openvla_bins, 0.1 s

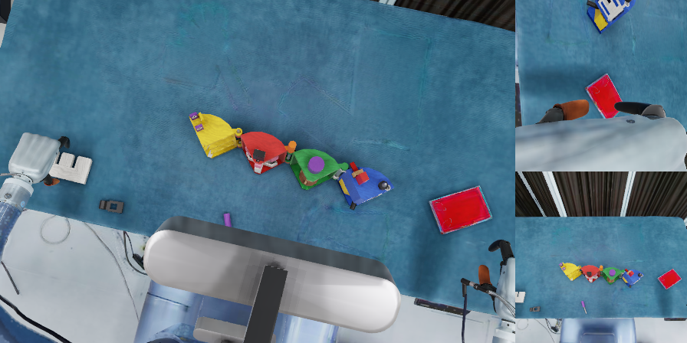R 435 167 880, -17 -34 93, 25 -92 -29, 30, tips 3 101 112, -8 127 135, -13 79 74, -29 85 66, -47 88 59. L -468 -17 1102, 17 22 96, 24 -95 18, 77, tips 1 85 130, 13 154 135, 23 76 92, 36 81 76, 55 87 71. Camera 1103, 0 -18 -98

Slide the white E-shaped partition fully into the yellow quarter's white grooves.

128 128 128 128 128 128 94 128 128 128 128 128 128 128 128 128 128 128 128 128 128 128 128 129 130 128 128 128 205 128 128 128 128 128 128 128 128 128 128 128 128 128 128 128
